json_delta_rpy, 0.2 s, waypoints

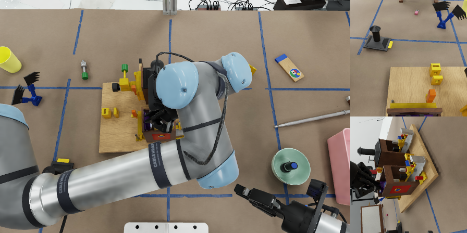R 208 -195 175, 47 77 -43, -22 -36 -90, 27. L 412 52 173, -3 63 -78, 100 6 0, 14. Camera 187 -18 796, 35 -1 -94, 0 -100 1

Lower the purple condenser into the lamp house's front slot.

{"right": {"position": {"x": 0.1, "y": -0.2, "z": -0.2}}, "left": {"position": {"x": 0.0, "y": 0.0, "z": -7.8}, "grip": 0.00}}
